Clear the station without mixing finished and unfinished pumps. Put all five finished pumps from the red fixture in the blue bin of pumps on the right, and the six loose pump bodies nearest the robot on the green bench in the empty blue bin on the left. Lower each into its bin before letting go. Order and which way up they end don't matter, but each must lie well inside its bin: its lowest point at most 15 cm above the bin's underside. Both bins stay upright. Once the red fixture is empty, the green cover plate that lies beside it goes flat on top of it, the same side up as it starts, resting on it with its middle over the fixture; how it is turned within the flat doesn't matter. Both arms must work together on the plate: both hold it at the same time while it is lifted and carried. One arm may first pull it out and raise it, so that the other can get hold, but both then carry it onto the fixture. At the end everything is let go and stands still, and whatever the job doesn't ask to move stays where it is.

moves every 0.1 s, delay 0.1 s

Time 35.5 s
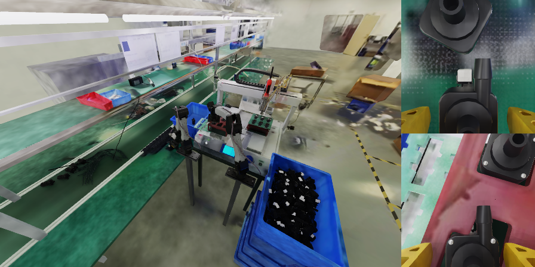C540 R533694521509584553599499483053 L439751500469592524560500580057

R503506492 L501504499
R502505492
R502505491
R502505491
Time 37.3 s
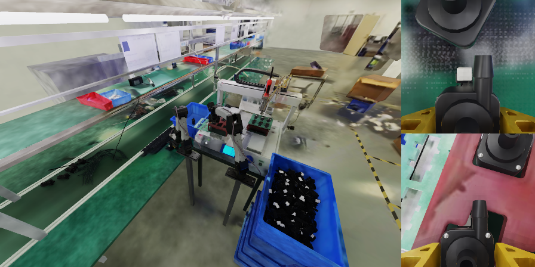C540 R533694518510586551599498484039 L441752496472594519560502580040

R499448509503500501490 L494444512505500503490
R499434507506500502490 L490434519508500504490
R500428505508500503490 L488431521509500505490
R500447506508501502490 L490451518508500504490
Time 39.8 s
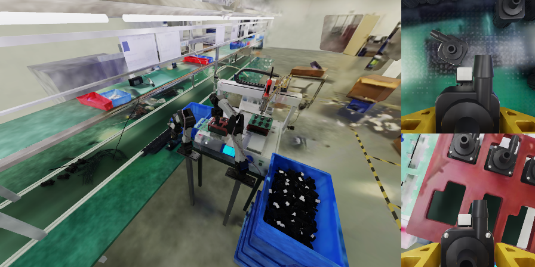C540 R541671505514588545598495479040 L440721506470592526564499577040

R531482465500506504490 L506490516498507499490
R531483464500505504490 L507492516497508499490
R531483464500505504490 L508493517498508499490
R532484465500505504490 L508493516498508498490
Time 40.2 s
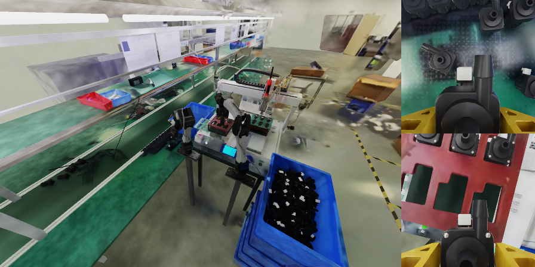C540 R550668497516589542596495474040 L440716510471592528568499573040

R533487464499504504490 L508493516498508498490
R533490464499504503490 L508493517498508498490
R533491464499503502490 L509493517498508498490
R533492465499502502490 L509493517498508498490
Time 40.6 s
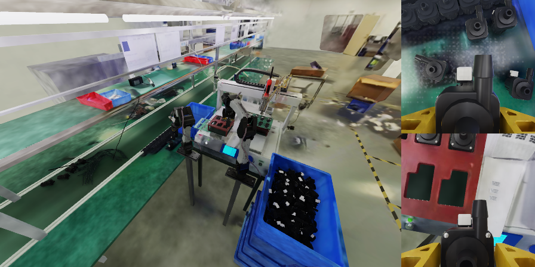C540 R562664486518590540594497467040 L441711516473591530573499568040

R534493465499502502490 L509493517498509498490
R533494465498501502490 L509494518498509498490
R532495465498501502490 L510494518497509498490
R531496466 L510495518497509498490
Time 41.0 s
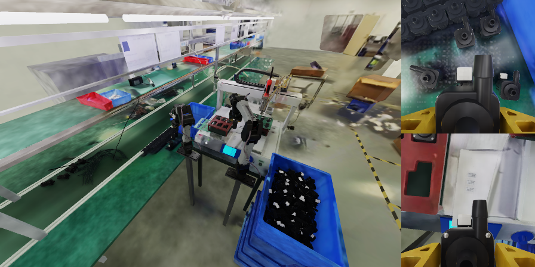C540 R574662476520590538592496461040 L442706522475592531577500563040

R531496466499500502490 L509496519498509498490
R530496465499500502490 L509497520498509498490
R529497466499500502490 L510498520498510498490
R529498467498499502490 L511499521498511498490
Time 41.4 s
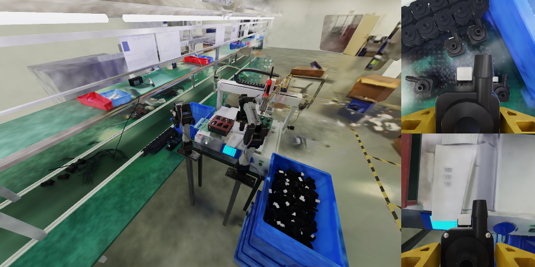C540 R587660467522591536590496456040 L443702528477591533582500557040

R528499467498499502490 L511500521498511498490
R527499467498498502490 L511501521497511498490
R525499466499498502490 L511503521497511498490
R524498466499498502490 L511504522497512498490
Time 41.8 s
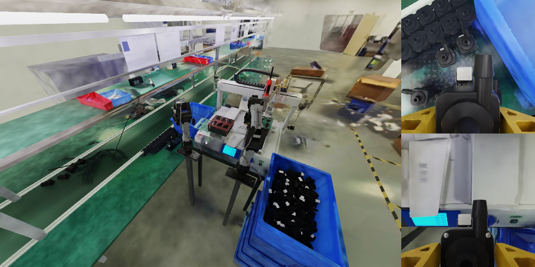C540 R599659457523591533587495451040 L444699534479591535586500550040

R522499466499498502490 L512505522497512498490
R521500466498497502490 L512507523497512498490
R520500465498497502490 L512508523498512498490
R518500465499497501490 L512509523498513498490
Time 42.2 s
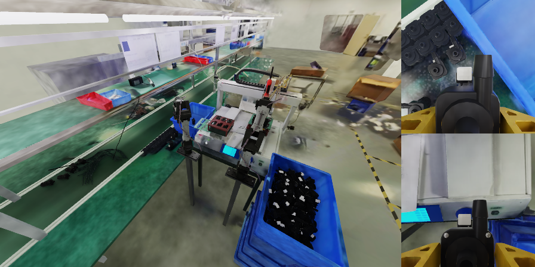C540 R609658447525592529585494447040 L446698541482591536590501543040

R517499465499497501490 L512509523497513498490
R514499464499497501490 L513509524497513498490
R514499465499498500490 L513510523498513498490
R513498465499498499490 L513511522498513498490
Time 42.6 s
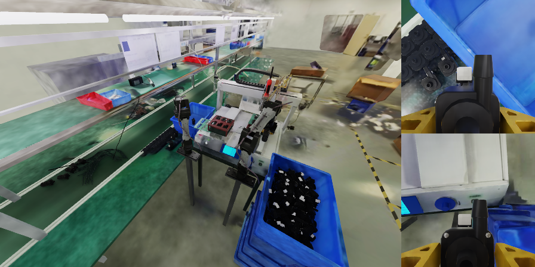C540 R619657433526594523581491443040 L447698549486591538595501532040

R511497464499498499490 L513511523497513498490
R510497464499498499490 L513510524497513498490
R509496464499497498490 L514511523497513497490
R507495464499497497490 L514511523498513497490
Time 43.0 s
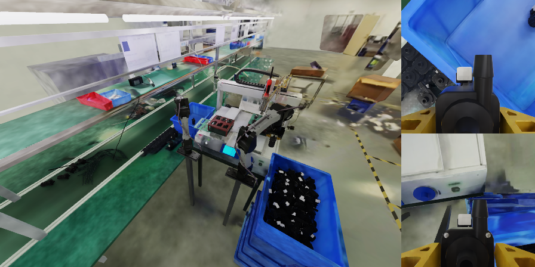C540 R625658420527595517578489439040 L448698555490592539597501523040

R506494464499497497490 L514511523498513497490
R504494463499498496490 L515512523498513498490
R503495463498498496490 L515512523497513498490
R502495464498498496490 L515513522497513498490
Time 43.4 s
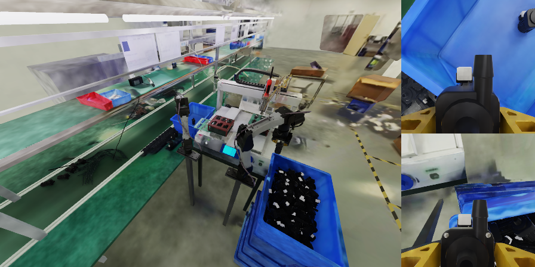C540 R629658404529595510574484435040 L450697563494592540599501512040

R500496464498497496490 L514513523497513497490
R500497464497497496490 L514513523498513497490
R500498464497497497490 L514513523498514497490
R500499464497496498490 L516513522498514497490
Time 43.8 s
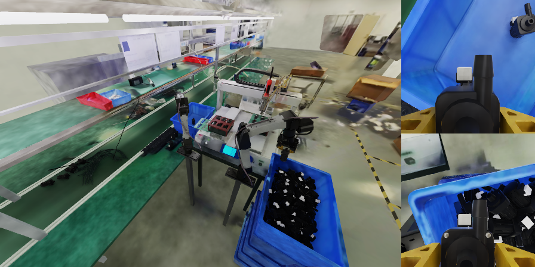C540 R630658389531595503570479432040 L451697571498592540600501502040

R500500464497496498490 L516514523497514497490
R502501465497496499490 L516514523497513498490
R502502465497496500490 L516516524498513498490
R503502464497496500490 L516517523498513497490
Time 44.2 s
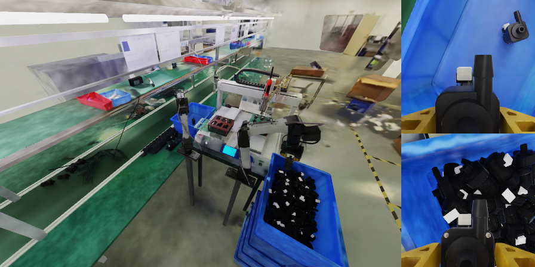C540 R630659374528596497569477431040 L453697578502592539600502491040

R503502463497496500490 L515518522498513497490
R502503462496496500490 L515521521498512497490
R501503461496496500490 L515524521498511497490
R499504461496496501490 L516525520497510497490
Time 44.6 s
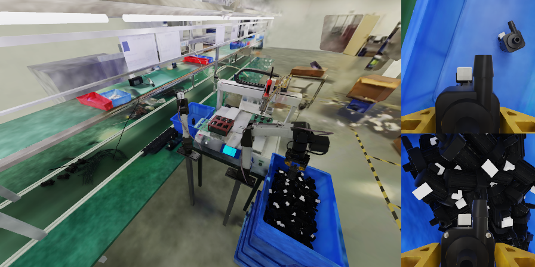C540 R630661360524597493568477431040 L454699585506592540598502482040

R498504460496496502490 L516528518497509497490
R497505460495496503490 L516530517497508497490
R497506459495497504490 L515531515497507497490
R495506459495497505490 L514533514497506497490
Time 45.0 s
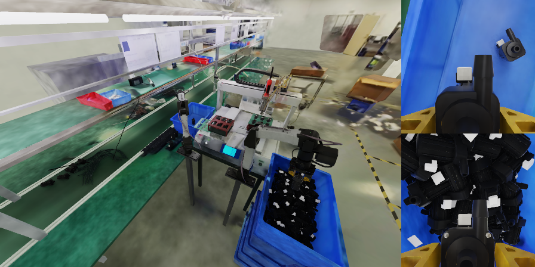C540 R628663347519598489569479431040 L456703591507592539597502476040

R494507458495497505490 L514535512497505497490
R493507457495498506490 L514536510497504496490
R492507458495498506490 L514537510497504496490
R492508457495498506490 L513536512498503497490
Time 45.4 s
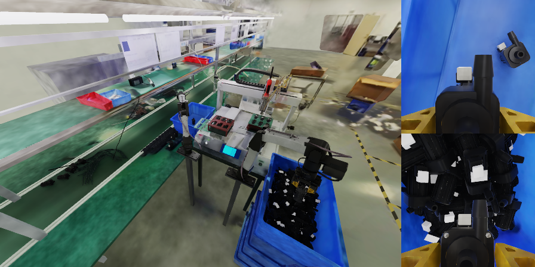C540 R627666334512598486570481431040 L456709593508592538597502475040

R491509458495498506490 L513536512498503497490
R491513459496499507490 L513536510498503497490
R491518461497499507490 L513537509498503497490
R491520462497499507490 L512537508498502497490
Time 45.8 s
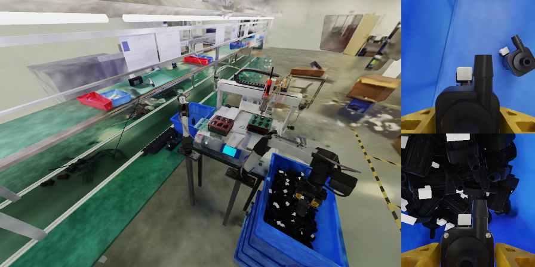C540 R624672319503598481571485431040 L457716597509592538596501474040

R491526468499499506490 L512538506498502497490
R492530473500499506490 L511539504498502497490
R492534477502499506490 L512541500497502497490
R491543486505499506490 L512547494494502496490
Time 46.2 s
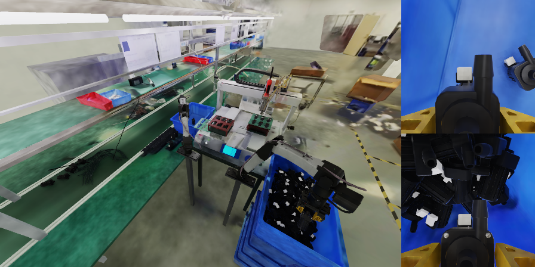C540 R623680308497598479571487431040 L457721601508591541596503473040

R491548492507499506490 L512548493494502496490
R491549497507499505490 L512547494495502496490
R493549499507499504490 L512549492494502496490
R492549500508499504490 L512550491493502496490
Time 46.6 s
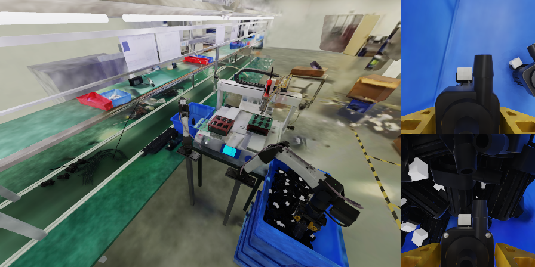C540 R622694305492598483572493431040 L457728601508591541596503473040

R492546501508499504490 L513549491493502496490
R493535502507499503490 L513545491494502496490
R493529504505499501490 L513543490494502496490
R494526503504499500490 L513540490494502496490
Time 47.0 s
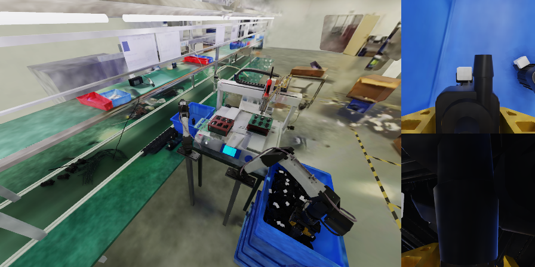C540 R621705304489599487572499431040 L457733601508591541596503473040

R494526504504499501490 L513539490494502496490
R494524505504499501490 L513539490494502496490
R495522506504500501490 L513539490494502496490
R494519505504500500490 L513537490494502496490
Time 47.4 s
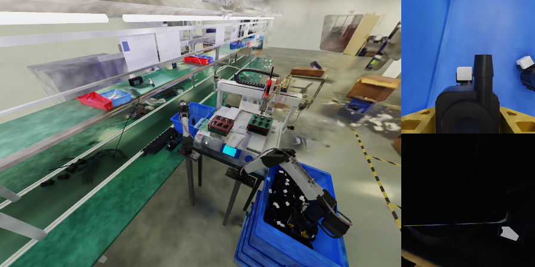C540 R621711304489599488573500431040 L457736601508591541596503473040

R495517505504500500490 L513536490494502496490
R495517505504499500490 L513535490494502496490
R495517505504499500490 L513535490494502496490
R494517505504500500490 L513536489494502496490
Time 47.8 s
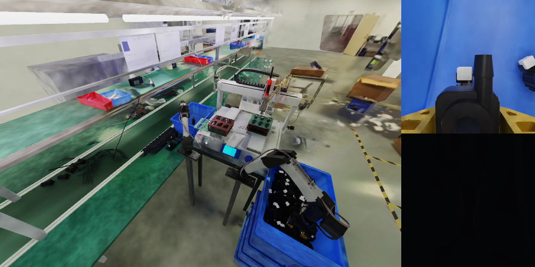C540 R621714304489599488573500431040 L457737601508591541596503473040

R494514506504500500490 L513534489494502496490
R494512506503500500490 L513533489494502496490
R495510505503500500490 L513531490494502496490
R495508506503500500490 L513531490494502496490
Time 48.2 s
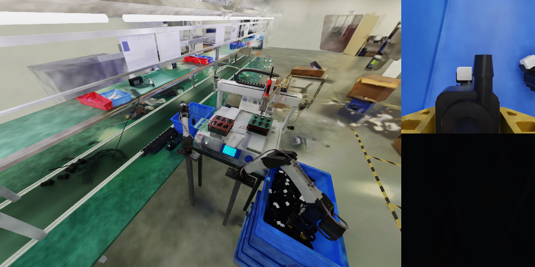C540 R621716304488599489573501431040 L457738601508591541596503473040

R495507505503499500490 L513530490494502496490
R495507505503499500490 L513529490494502496490
R496506504 L512524491495501497490
R499504503 L508516494497501498490
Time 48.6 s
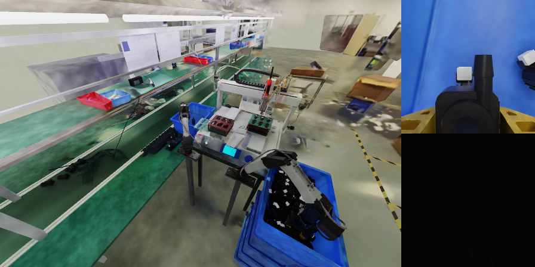C540 R619717305487599490573502431040 L459745599511593536596500472040

R500502502 L503505498
hold
hold
R501500502
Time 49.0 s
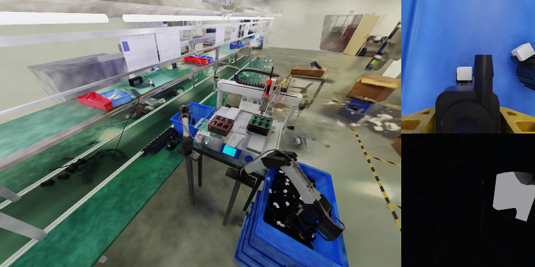C540 R619718304487599490573503432040 L461746599512593536596499471040

R502500502
R502500502
R502500502
R502500502
R502500502
R502500501
R502500501
R502500501
hold
R501499501501500499523 L499500499500499500514
R501500501501500499523 L499500499500499500513
R501499499500500500514 L499499499500499500509
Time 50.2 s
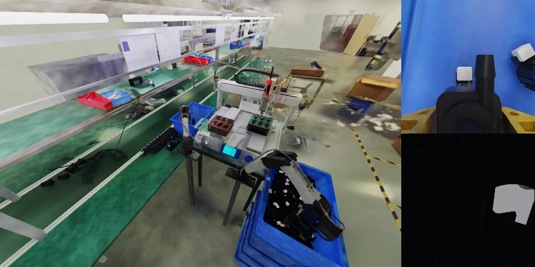C540 R620718305490599491573502432061 L461748597512593535596498471051

R498499498 L498493504
R497499497 L498493504
R497499497 L498493504
R498490497 L499488504
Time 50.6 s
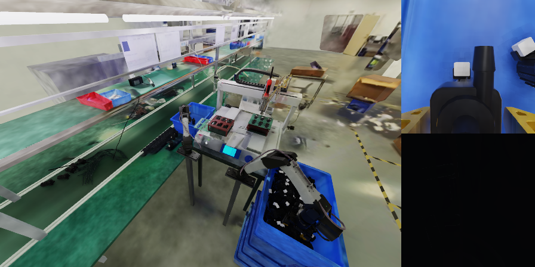C540 R620718305490599492573502432061 L461748597513593535596498472051

R498481498498500501500 L499483504
R500459496496500500500 L499470504
R502440495495501499500 L499457505
R505425493492500497500 L497444507504500501500
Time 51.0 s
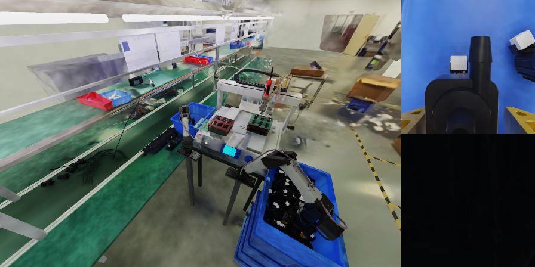C540 R618711307486599497573508432061 L461747595513594530596496472051

R506419492490500495500 L495435508507500501500
R508421502489498494500 L493433504508500501500
R510425511488496492500 L492436497507501501500
R514436527487492489500 L490444488504501501500
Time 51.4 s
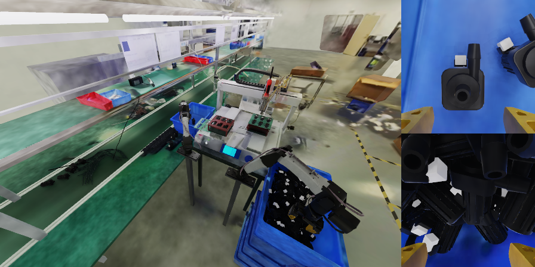C540 R620689308490599491575502433061 L461731596513593535596498472051

R516443539486488486500 L488454481
R514459546490488487488 L488464480501500501500
R514473546494489489488 L490469481
R513485542497491490494 L491471483501500500500
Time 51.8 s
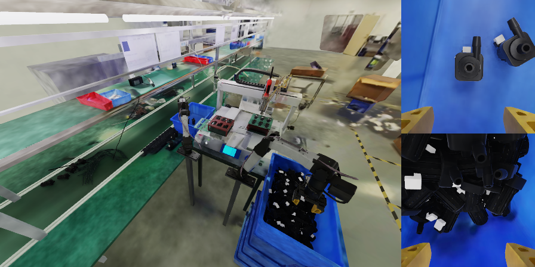C540 R624674322504598478581485444050 L458720590512593535596498474051

R513491542499493491500 L491471483501497500507
R512491543500496491500 L490473480501495500507
R512490544501497491500 L489473479501493501500
R512492543502499491500 L488477481502489501500
